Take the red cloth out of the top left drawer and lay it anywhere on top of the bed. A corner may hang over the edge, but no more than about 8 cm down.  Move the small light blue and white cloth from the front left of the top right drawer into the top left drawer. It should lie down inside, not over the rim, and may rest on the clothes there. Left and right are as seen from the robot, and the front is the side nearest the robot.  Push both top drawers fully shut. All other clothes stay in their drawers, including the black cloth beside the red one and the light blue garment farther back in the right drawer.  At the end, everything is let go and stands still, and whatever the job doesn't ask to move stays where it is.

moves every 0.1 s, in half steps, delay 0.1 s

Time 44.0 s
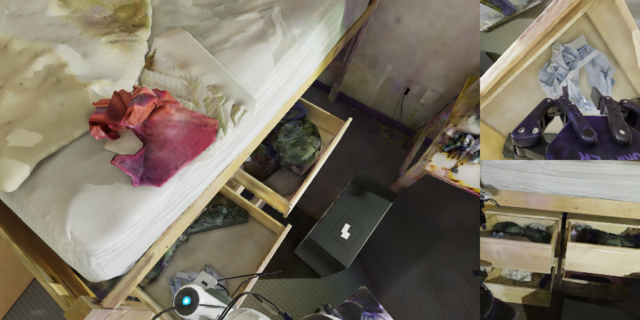C561 R461791259501600501403501477039e530640223

R622444493495470498486
R658470498493462499490
R680484501493456499484
R683490502494454501491
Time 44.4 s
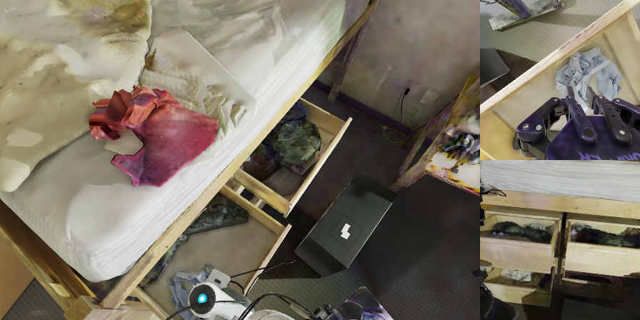C561 R478782258503600498406502466022e542629222

R674490502495454503484
R665490503496452505490
R630508507498456505489
R601524512499460507495
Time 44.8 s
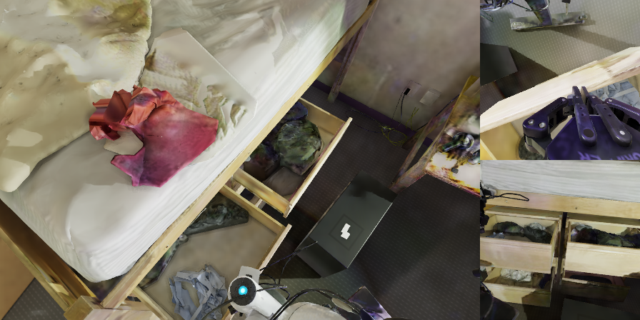C561 R506782258507600493415502448004e553623224

R556556517501466506500
R522582522501470506500
R497606527501474506500
R484624532500476504500
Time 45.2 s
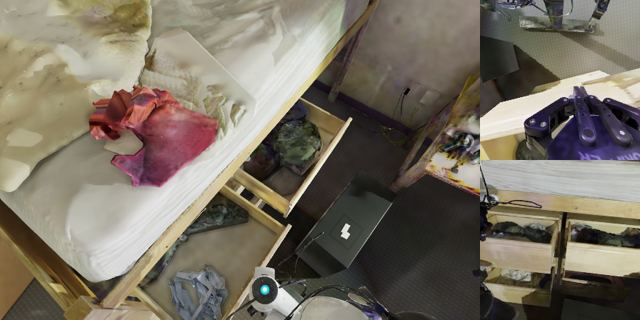C561 R519788258507599492422501437000e556624228

R477614536500480504500
R473598538502484503500
R471570535503486505500
R472544532505488504500
